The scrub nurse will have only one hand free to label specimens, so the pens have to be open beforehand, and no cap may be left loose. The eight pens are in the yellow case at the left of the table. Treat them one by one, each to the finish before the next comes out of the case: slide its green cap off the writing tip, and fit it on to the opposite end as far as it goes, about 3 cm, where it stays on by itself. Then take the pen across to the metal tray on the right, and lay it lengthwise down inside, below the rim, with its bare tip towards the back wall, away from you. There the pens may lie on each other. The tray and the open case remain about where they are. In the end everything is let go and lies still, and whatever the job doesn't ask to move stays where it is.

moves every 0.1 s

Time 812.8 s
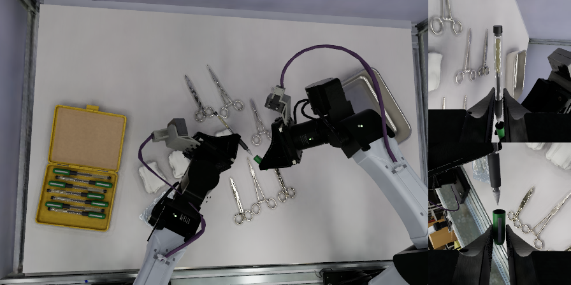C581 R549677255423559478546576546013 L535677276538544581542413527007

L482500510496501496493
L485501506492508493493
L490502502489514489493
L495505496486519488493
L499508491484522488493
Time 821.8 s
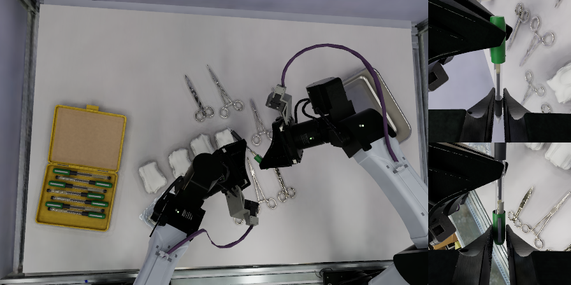C581 R549677255423560479546576545013 L543680267583539539472591468007

R488494516509499509490 L529497461497517494493
R488495516509499509490 L529498461497517494493
R487494517509499509490 L531497458497519493493
R486494518510499509490 L533497456497520493493
R486494519510499510490 L534497453496522493493
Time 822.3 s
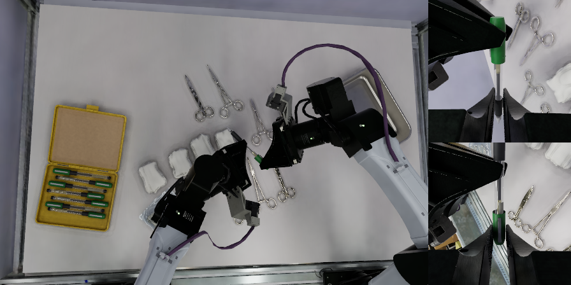C581 R549676255423560479546576545013 L543680267583539540472590468007

R485493520511499510490 L536497451496523493493
R484493521511499511490 L537496449496524492493
R484493522512499511490 L539496447496525492493
R483493522512499511490 L539496446496525492493
R483493522512499511490 L539496446496525492493
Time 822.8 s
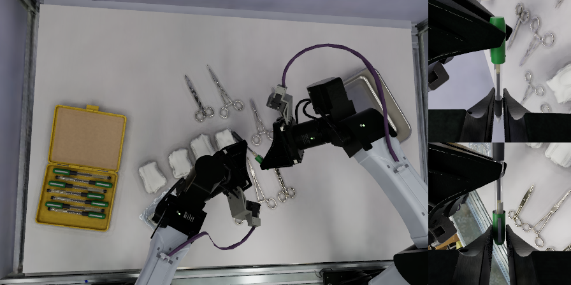C581 R549676255423560478547576544013 L544680267583540540472590468007

R483493522513499512490 L538496446496525492493
R483493523513498512490 L538496447495525492493
R482493523513498512490 L538497447495525492493
R482493523513498512490 L538497447495526492493
R482493523513499512490 L538497447495526492493
R482493523513499512490 L538496447495526492493
R482493523513498512490 L538496447495526492493
R486494518511498509490 L528497459497519493493
R489496513508498507490 L518498471498513495493
R490497511507499506490 L515498475499511495493
R493498507505499504490 L506499486500505497493
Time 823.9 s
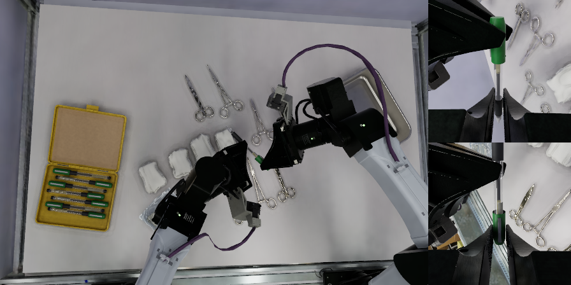C581 R549676254423559478547577544013 L544679267583539540472591468007

R496500502503499502490 L497501498502499498493
R498501501503499501490 L494501502502497499493
R497501501 L495501501502498499519
R498501501 L496501500502498499519
R498501500 L498501499502499499517
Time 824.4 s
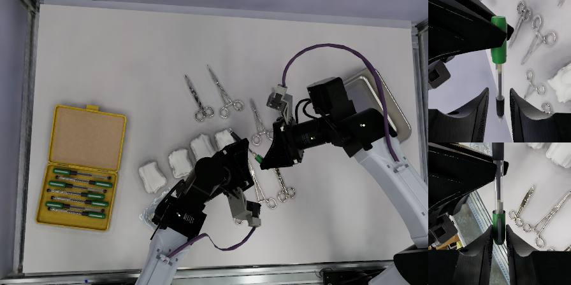C581 R549676255422559478546577544013 L543679267582539542473591469024

R498501500 L498502498
R498501500 L497503497
R498501500 L497504497
R498501500 L498504496
R509501503 L485500493499499500500
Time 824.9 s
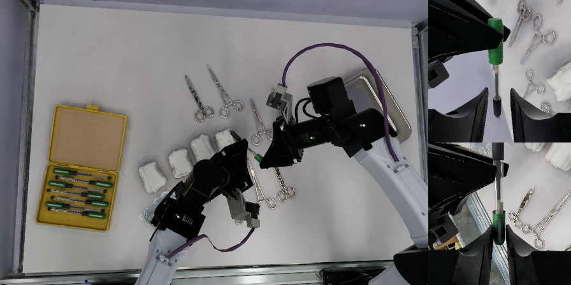C581 R549676255422559479546576546013 L543680267582538542474591469025

R520502505501500499490 L472495488499498501500
R530501509 L461491484498498501500
R528501507 L468494487497500502500
R532500509499503496490 L468503484493499505500
R533501509500503494490 L467513481488497509500
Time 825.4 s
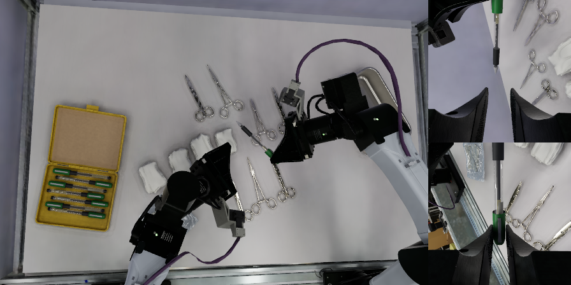C581 R555677258422560482546575548013 L532673264580535548477593470025

R536501510500504492490 L459518478485494511500
R542501513501505491490 L454516477484492513500
R546501515502507490490 L452519477483490514500
R542502512501506491490 L457523479483490514500
R544501511502506490490 L457521481483488514500
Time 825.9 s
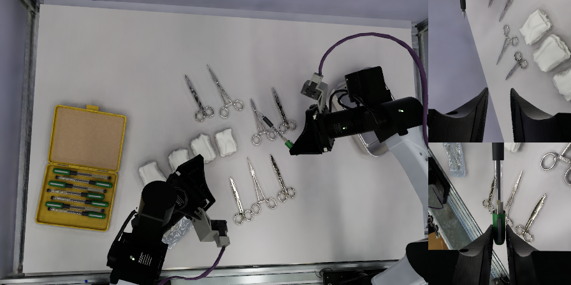C581 R569678264427567489556568547013 L515675257569551552473584453025

R545499511503506489490 L455517482483487514500
R539497509503505490490 L462512486486489512500
R542496510504505490490 L461508487487487512500
R545495511505505489490 L461508486486486513500
R539495509505505490490 L465507487487487512500
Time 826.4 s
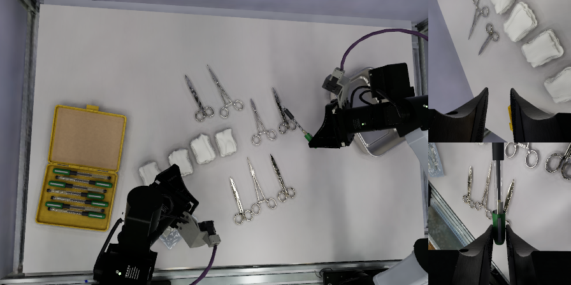C581 R582680269434575497565559547013 L501678252553565554472573438025

R544495510505505489490 L462506487487485511500
R546496510506505489490 L461507485487483511500
R540496508505504490490 L465507486488485510500
R544497510506505490490 L464505486488484510500
R546497511506505489490 L462505486488482510500
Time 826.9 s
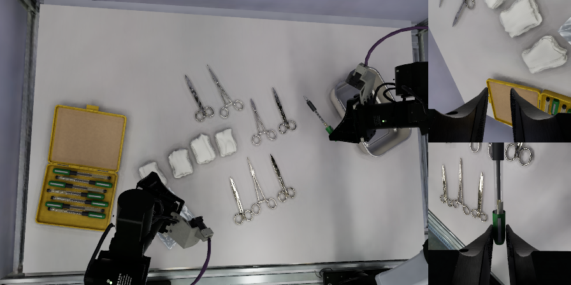C581 R596680274443582506574548547013 L490680248536576554477563426025

R540496510506504490490 L466504488490484509500
R544496511507504489490 L464504487490483510500
R546496512508504488490 L463503486490481510500
R540495511507503489490 L467502488491483509500
R544495513508503489490 L465502487492481509500
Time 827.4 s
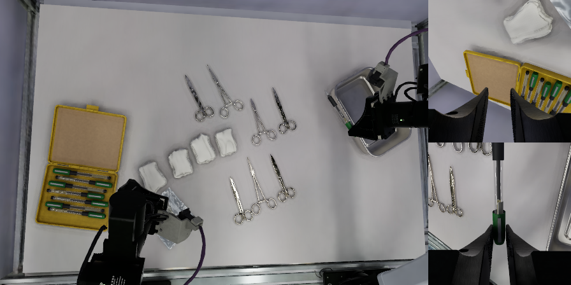C581 R608682277451586513580538547013 L479681244518583553486556418025

R547496516509503488490 L463503486492480509500
R541497515509502489490 L466502487492482508500
R545498516509502488490 L464502487492481508500
R548499516509502488490 L463502486493480508500
R542498515508501489490 L468502488494482507500
